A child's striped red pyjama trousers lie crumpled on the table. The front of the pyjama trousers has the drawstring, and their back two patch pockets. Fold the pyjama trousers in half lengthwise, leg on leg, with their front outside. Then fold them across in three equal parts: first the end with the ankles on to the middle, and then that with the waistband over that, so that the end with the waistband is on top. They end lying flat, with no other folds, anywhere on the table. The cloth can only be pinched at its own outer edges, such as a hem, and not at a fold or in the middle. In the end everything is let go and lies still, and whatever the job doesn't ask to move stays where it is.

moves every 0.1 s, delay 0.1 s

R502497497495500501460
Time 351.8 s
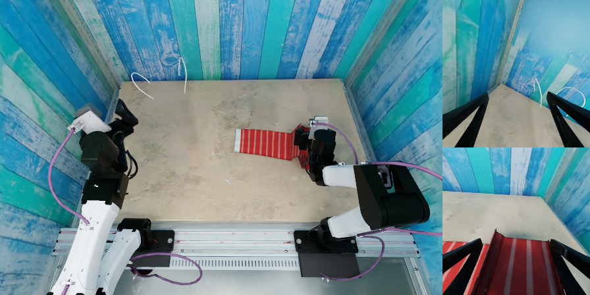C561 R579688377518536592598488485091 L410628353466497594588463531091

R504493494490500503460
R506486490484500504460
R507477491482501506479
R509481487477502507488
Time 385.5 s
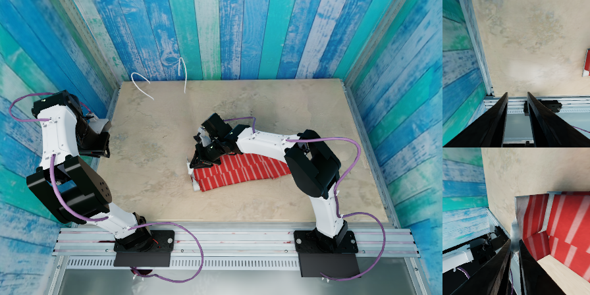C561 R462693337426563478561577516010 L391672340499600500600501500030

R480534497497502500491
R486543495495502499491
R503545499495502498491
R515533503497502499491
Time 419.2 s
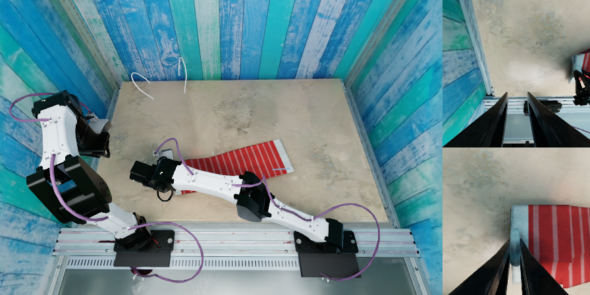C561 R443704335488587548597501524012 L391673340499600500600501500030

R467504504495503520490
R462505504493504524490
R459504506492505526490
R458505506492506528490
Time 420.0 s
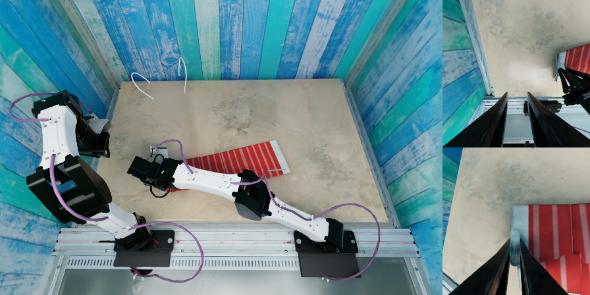C561 R428704337462581545593534517012 L391673340499600500600501500030

R471507503495503518490
R474511503495503516490
R479514503495502512490
R481518503495501510490
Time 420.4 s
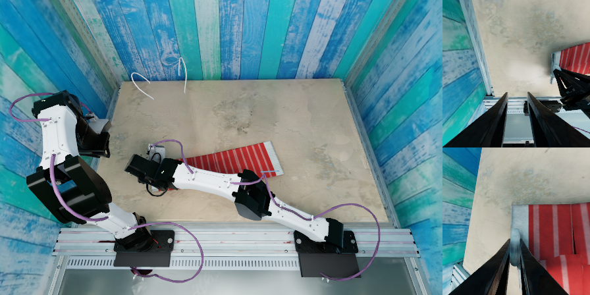C561 R422700337453576545588546514012 L391673340499600500600501500030

R482520502495501510490
R480521503495501511490
R480523503495501511490
R482526502495501509490
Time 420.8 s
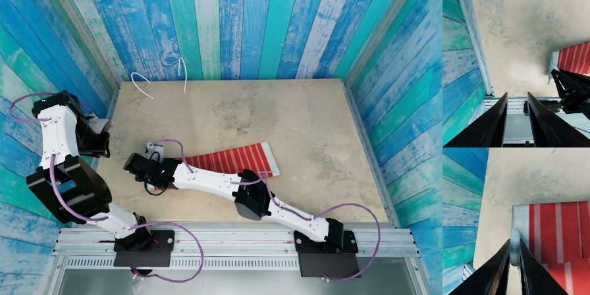C561 R419698338448572545584553512012 L391673340499600500600501500030

R486528501495500506490
R489530501495500504490
R490526501496500504490
R490523501496500504490
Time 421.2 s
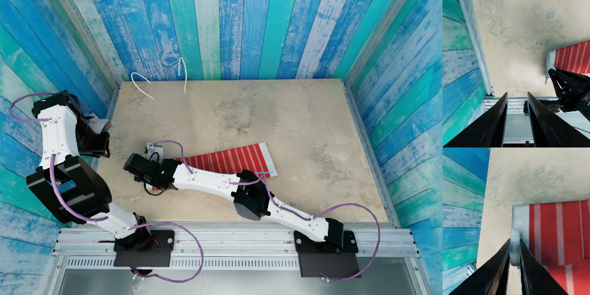C561 R418700338446572545583555511012 L391673340499600500600501500030

R490521501497500504490
R490521501497499504490
R492520501497499503490
R495514501498499502490
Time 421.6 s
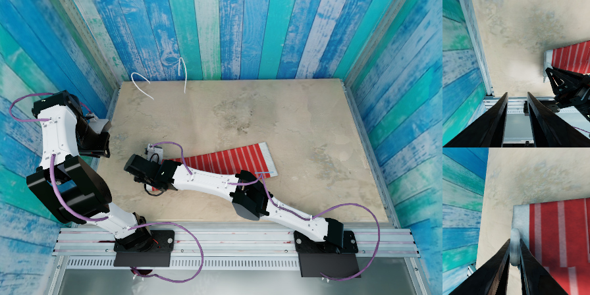C561 R416703338445571544582557510012 L391673340499600500600501500030

R497506500
R498500499
hold
hold
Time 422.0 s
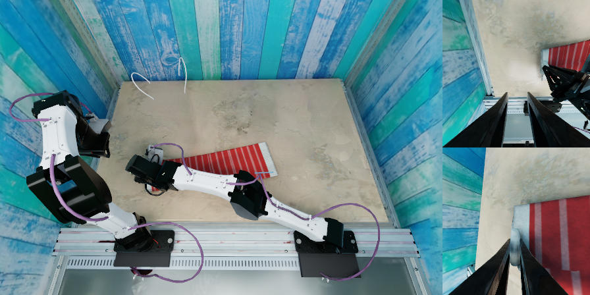C561 R415705339443571542580559509012 L391673340499600500600501500030

R501501499
R502501499
R501501499
R502501499
R501501499
R502501499
R501501499
R508489500499499501490
R514476501499498504490
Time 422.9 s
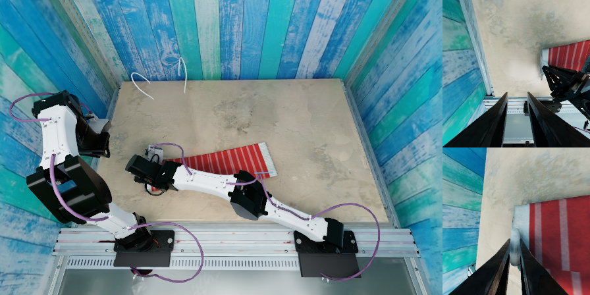C561 R415705339443571542580559509012 L391673340499600500600501500030

R523455504499497508490
R522419511501497517490
R512422514502498517490
R513420515503498519490
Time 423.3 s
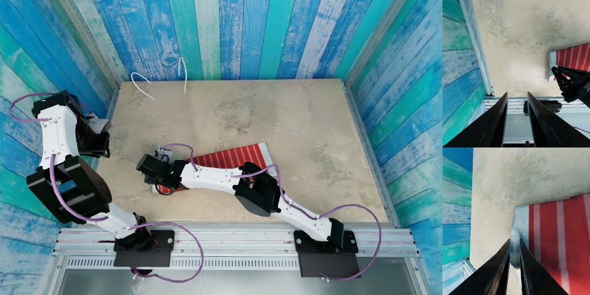C561 R425704338444574537581558507012 L391673340499600500600501500030

R519427511503498519490
R534434507502498517490
R537426510502498519490
R521432510504498518490
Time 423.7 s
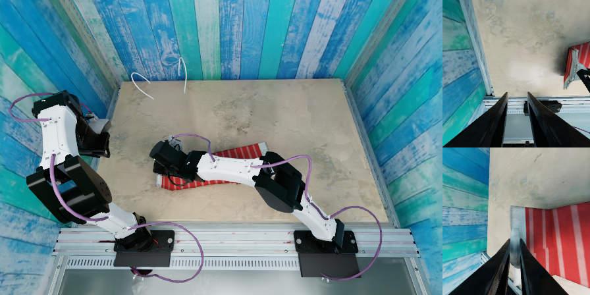C561 R435691340437568536575566506012 L391673340499600500600501500030

R523433511504498519490
R530440508503498518490
R540450506502498516490
R541447510502499517490
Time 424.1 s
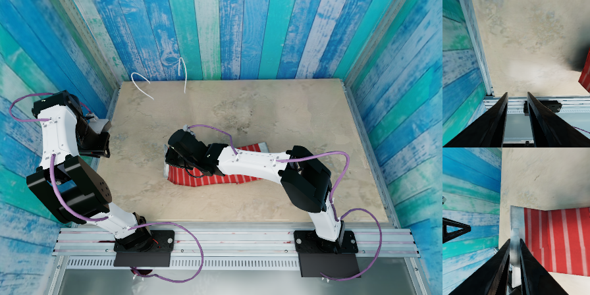C561 R446680343429561536567574505012 L391673340499600500600501500030

R533447509503499517490
R532456507503498517490
R535466505503498516490
R534472505503498515490
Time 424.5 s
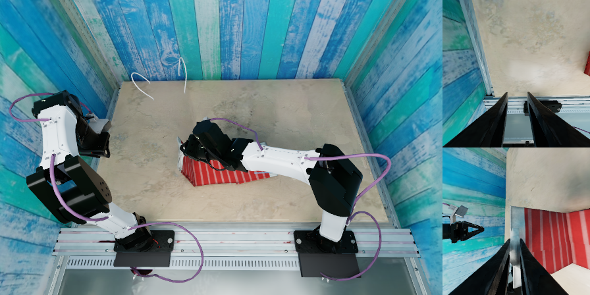C561 R459673346424554537559581503012 L391673340499600500600501500030

R535474506503498515490
R534473506504497517490
R527474504504497515490
R527479504505497516490
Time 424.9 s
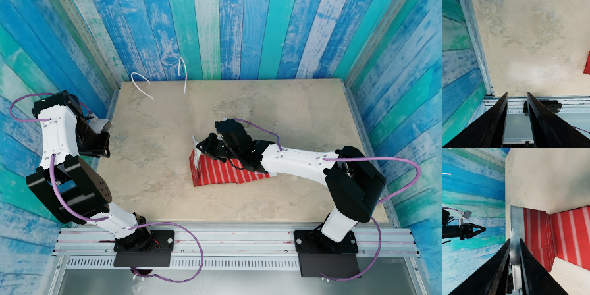C561 R472675349421550536553585500012 L391673340499600500600501500030

R526483504505497516490
R522484502505497514490
R520488503505498515490
R517490503506497516490
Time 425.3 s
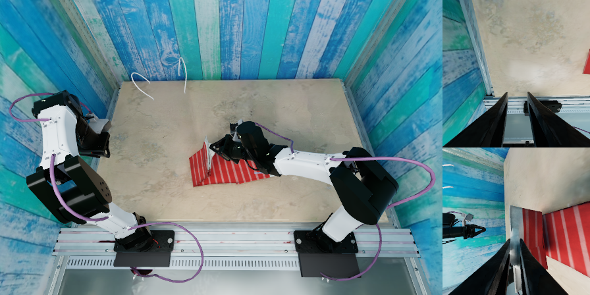C561 R482680351418545535548588498012 L391673340499600500600501500030

R514489501506497514490
R512496503506498514490
R508502503506498515490
R506506502505498513490
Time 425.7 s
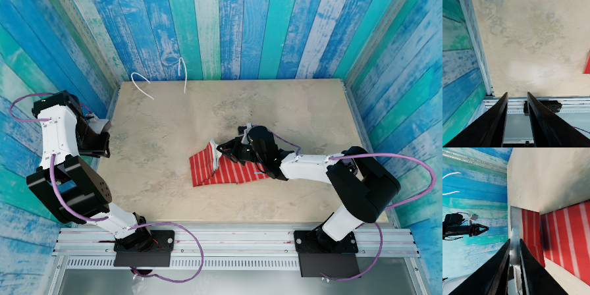C561 R488684351414537536539592499012 L391673340499600500600501500030

R505511502504498511490
R501503503505498512490
R500501503506498512490
R501502502505499510490
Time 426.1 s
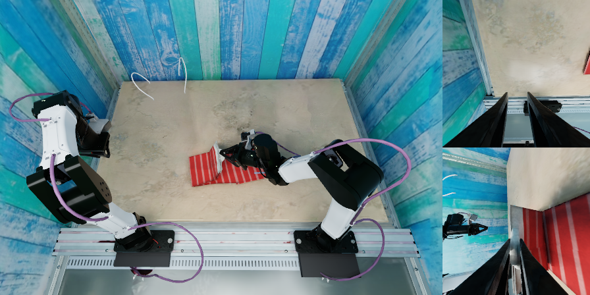C561 R490692351412532535534594498012 L391673340499600500600501500030

R501494501505499509490
R500492501505499508490
R500495501504499507490
R500500500502499506490
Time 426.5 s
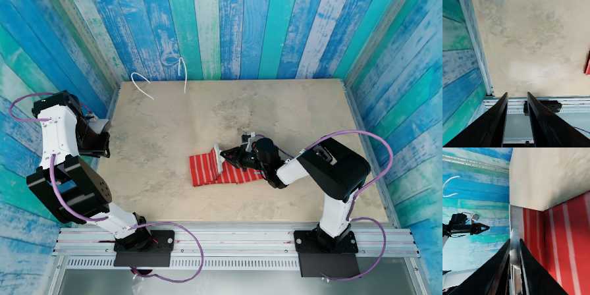C561 R490695352410527535528596499012 L391673340499600500600501500030

R501501500502499505490
R501502499501499505490
R501504499501499505490
R502504498501499504490
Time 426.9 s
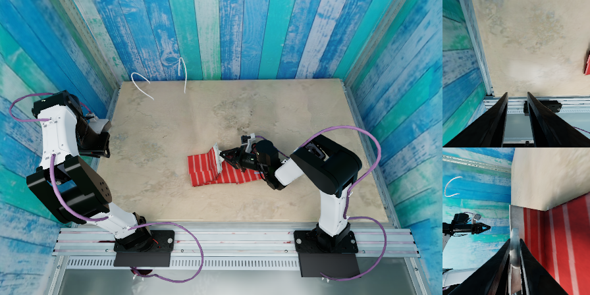C561 R489696352409523535525597501012 L391673340499600500600501500030

R502502498
R503501497
R502500497
R502501497
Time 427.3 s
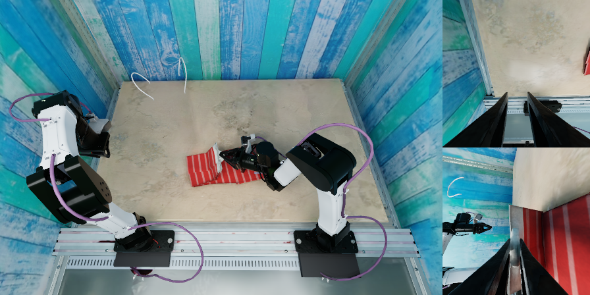C561 R489697352409521536523597501012 L391673340499600500600501500030

R502501498
R502500498
hold
hold
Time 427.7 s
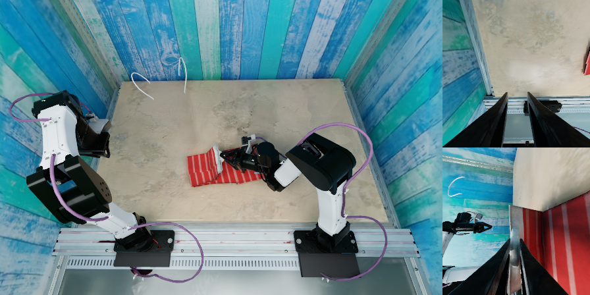C561 R490697352409520535522598501012 L391673340499600500600501500030

hold
hold
hold
R500500500500500500529
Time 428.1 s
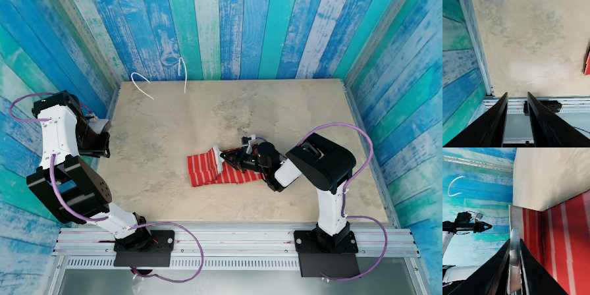C561 R490697352408520535522598501012 L391673340499600500600501500030

R500500500500500500529
R500500501500500500523
hold
hold
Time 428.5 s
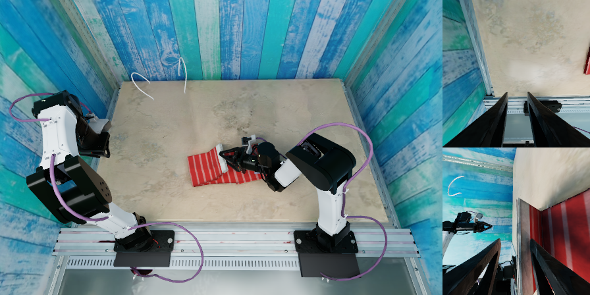C561 R490697351408520534522598501040 L391673340499600500600501500030

hold
R504507502501501495500
R507514502502501489500
R514517503503500483500
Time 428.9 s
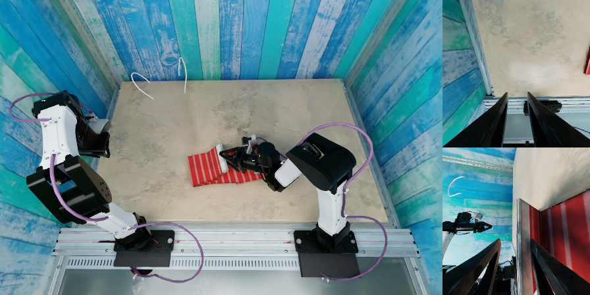C561 R490698352409521535523597501040 L391673340499600500600501500030

R521517504504500478500
R530507506506501478500
R536500507506500479500
R528486504506500478500 L513502503500500502508
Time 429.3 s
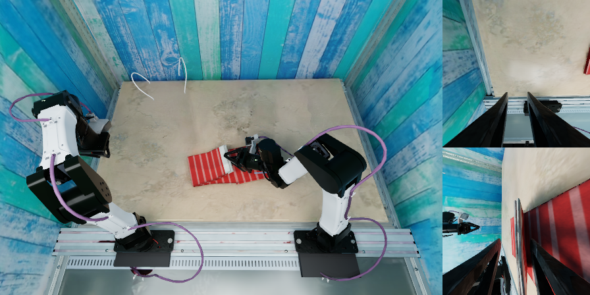C561 R496702353413535535538592502040 L391673340499600500600501500030

R519476499505500476500 L527504505500499504508
R508475496505499479500 L528503505501499504505
R504476499505499479500 L533500506503498506500
R504486497502499478500 L533497507505496507500
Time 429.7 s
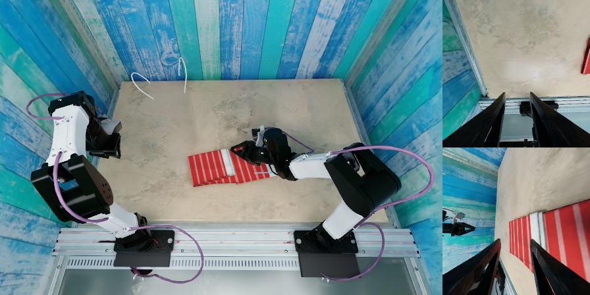C561 R502693355420545539552585507040 L398676341499600497600501498038

R506488495500499476500 L538498507505495508500
R505488495501499482500 L528497506505496507500
R507487495501499482500 L526497506506494507500
R509490494500498481500 L529498507506494507500
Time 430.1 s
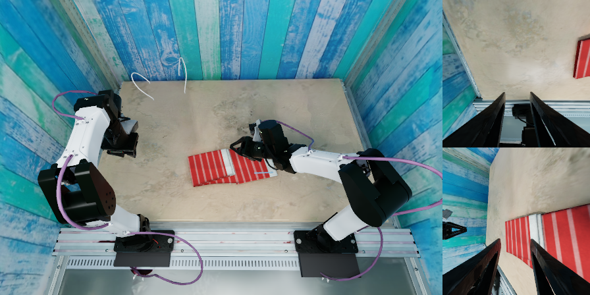C561 R503690355428558538565576507040 L410678342494600498600506498038

R509487495499497480500 L537499508507494508500
R507484495501497484500 L529497507506496506500
R510485493500497484500 L526498506507494506500
R514487490499497482500 L528498507508493506500
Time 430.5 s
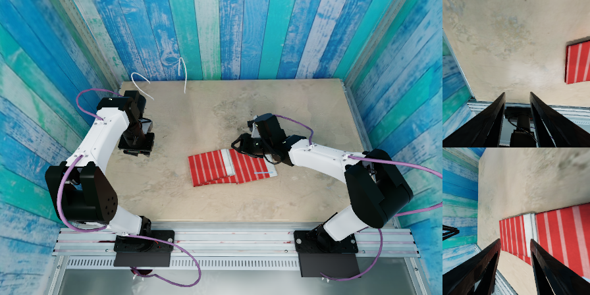C561 R504689356436568535574566506040 L421679344489599500599511499038

R516483491499497480500 L536501508508494507500
R512483493501497484500 L529499507507496505500
R516485490500496483500 L526501508507494505500
R522488488498496482500 L529504509506493506500
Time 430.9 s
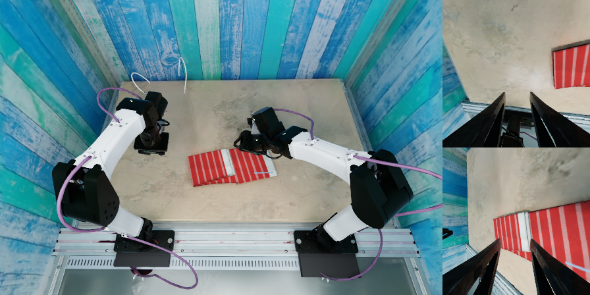C561 R507686356445577533582557506040 L432680345485599505599515502038

R525485489498496480500 L537506511507494506500
R521486491499496484500 L530503510506496505500
R526488490498496483500 L528499513509494504500
R532490488496496481500 L531497516511494504500
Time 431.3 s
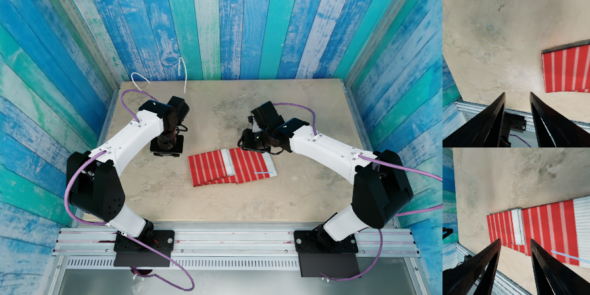C561 R511683354454584529588547507040 L443683346480598506598519504038

R537487488495496480500 L540498517512495504500
R532489491497497483500 L532498514510496503500
R538492489495497482500 L531498515510495502500
R544493486493497481500 L533497515511495502500
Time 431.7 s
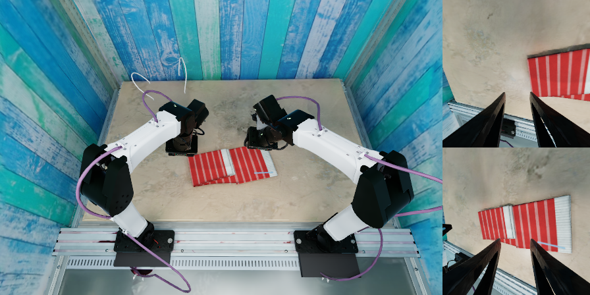C561 R517681353463589525593536508040 L454685348477597511597522507038

R551489486492497480500 L540499517512495503500
R541491487494497483500 L533498513510497502500
R543492484493496483500 L532498513511496501500
R546493482492495484500 L534497514512496501500
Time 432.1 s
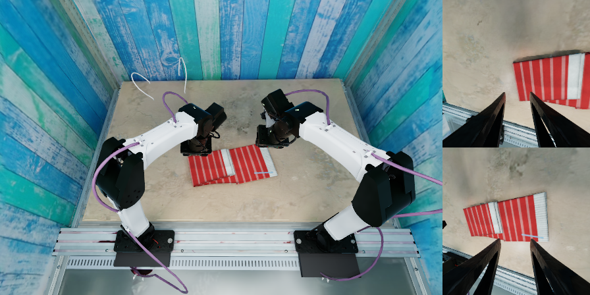C561 R527679353473594521596526507040 L465687350475595517597523510038

R554489483492496483500 L542499517513496501500
R543489484493496486500 L535499513511498501500
R542488482493496487500 L533499512511497500500
R544487480493496488500 L534497513512496500500
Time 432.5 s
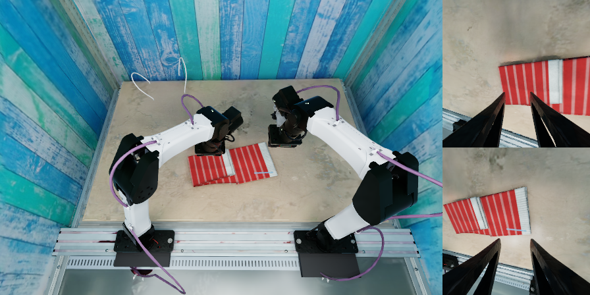C561 R539679352482597515598517506040 L476689352475594523597523512038

R553487480492497488500 L542498516514496499500
R542486481494496490500 L535498512511498500500
R541484480495495491500 L534499511511497499500
R542482479495495492500 L535498513512497499500
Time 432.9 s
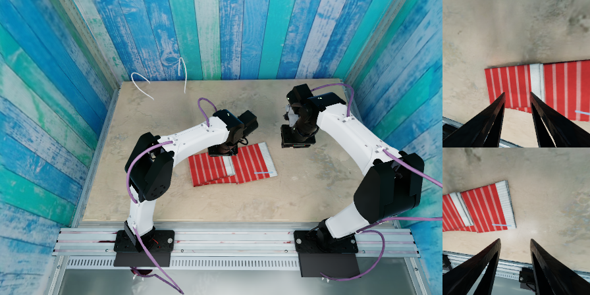C561 R550679351489599509599511504040 L487691354475592529597521516038

R550481478494496491500 L543499514513497498500
R539483479495496492500 L534499510511498499500
R537483478495495493500 L534499510511498498500
R539483477495495494500 L535499512512497497500
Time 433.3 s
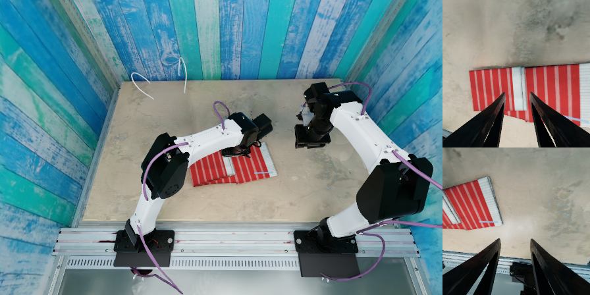C561 R562678350492600506600508503040 L498693356477590536597518518038

R548483476494497494500 L544499514513498496500
R537484477495497494500 L535499509511499497500
R534485476495496494500 L535500508511499497500
R536484476495495495500 L537499510512498496500
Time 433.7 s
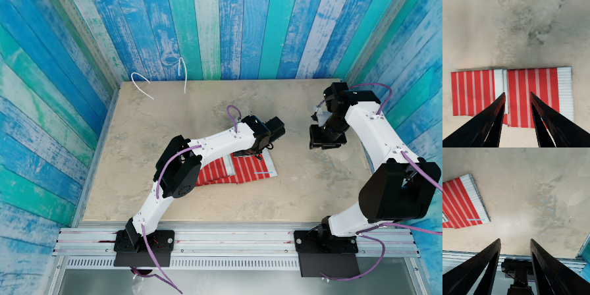C561 R574678348494600504600506500040 L508695358480589542597513520038

R544484475495497495500 L546500513513498495500
R534485477495497496500 L535500509511498496500
R530485477495496496500 L532500507510498496500
R527485478495495497500 L529499508510498496500
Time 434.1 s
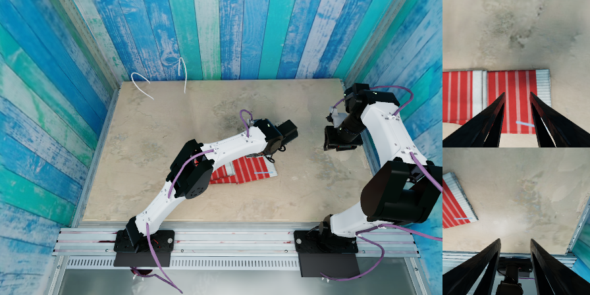C561 R586677346496600503600504498040 L520697361484586548597506522038

R529485477495496497500 L533497510510498495500
R527486478495497497500 L529500507509499497500
R516488480494496497500 L521499503507499499500
R513489481494496498500 L515499501506499500500
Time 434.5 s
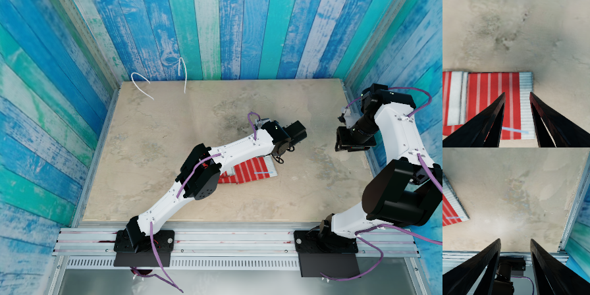C561 R595676345496600504600504496040 L529698363489584553597498523038

R511490481494496498500 L511498501506499500500
R511491481494497498500 L509498501505500501500
R509492481493497498500 L509499501505500501500
R508492482493497498500 L511499501505500501500
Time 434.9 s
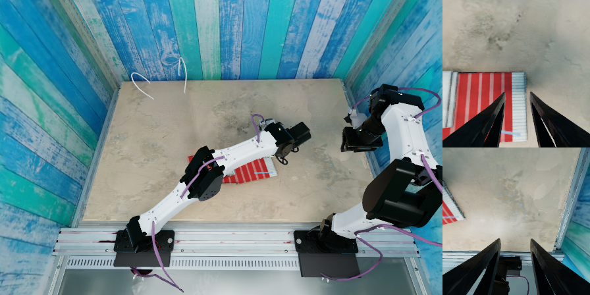C561 R599675344497600504600503496040 L533699364491583556597495523038

R508492482493497499500 L510499499505500501500
R509493482493497499500 L509500499504500501500
R506493483493497499500 L506499498504499502500
R502494484493497499500 L503498498504499502500
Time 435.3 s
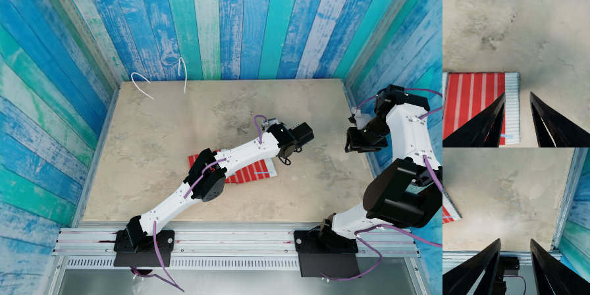C561 R602675344498600505600503496040 L537699365493582557597492523038

R500493484493497499500 L500499497503499503500
R499493484493497499500 L498499497503500504500
R499493484493497499500 L498499497503500504500
R499493485493497499500 L498499497503500504500
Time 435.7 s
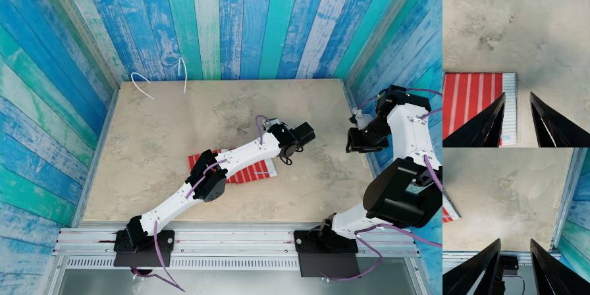C561 R602675343498600505600502497040 L537699365494581558597491523038

R499495485493498500500 L499500497502500503500
R498497487494499500500 L499500498
R497499489495499501500
R498500493497500501500
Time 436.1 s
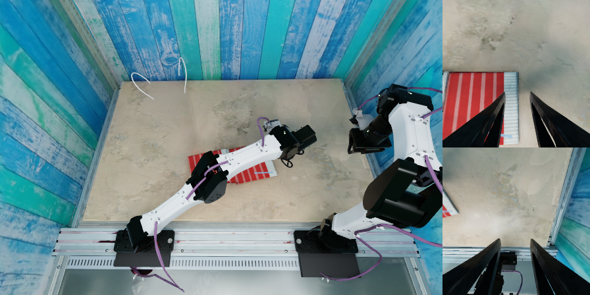C561 R603673341499600501600501499040 L537699364491580559597494523038

R499500497
hold
hold
hold
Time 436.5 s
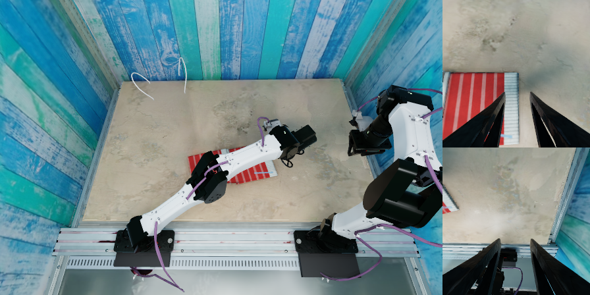C561 R602673339498600498600502499040 L537698364491580560597493523038

hold
L502510492494500499500
L504518486490500498500
L504521483488500497500
L503524484489501498500
L503523487491501498500
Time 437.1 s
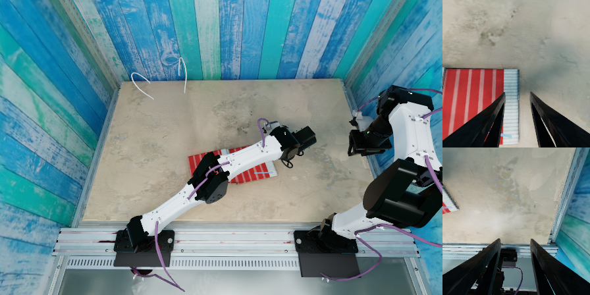C561 R602673339498600498600502499040 L537702363491582556597494524038

L503523490493501498500
L506518493496501496500
L508511495497501495500
L509506497498501494500
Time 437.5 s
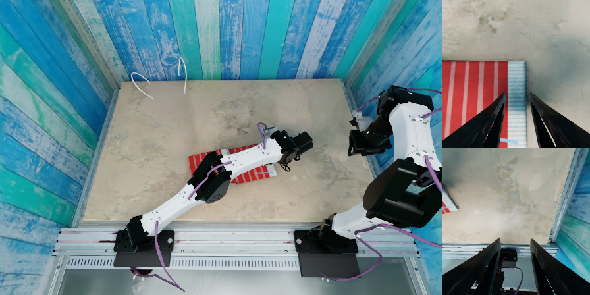C561 R602673339498600498600502499040 L535710360487585552597500525038

L512500498499501493500
L510502497498501494500
L509503497498501494500
L508505496498501494500
